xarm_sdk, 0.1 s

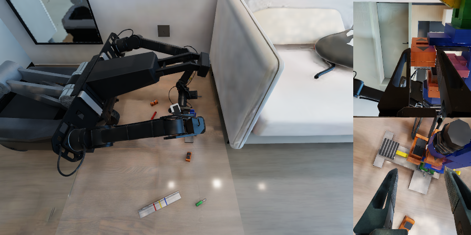R 287 -96 210, -6 70 -71, 92 31 23, 50. L 291 3 97, 0 -96 -27, 100 0 0, 26. Camera 287 -663 980, -2 61 -79, 100 5 1
right.set_servo_cartesian([287.2, -96.0, 209.8, 161.7, -41.9, 120.9])
right.set_gripper_position(418)
left.set_servo_cartesian([291.1, 2.7, 97.4, -179.5, 74.2, 90.8])
left.set_gripper_position(217)

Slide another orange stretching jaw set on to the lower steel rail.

right.set_servo_cartesian([287.2, -95.9, 209.5, 161.7, -41.9, 120.8])
right.set_gripper_position(422)
left.set_servo_cartesian([296.5, 3.0, 96.6, -178.2, 74.1, 91.8])
left.set_gripper_position(0)
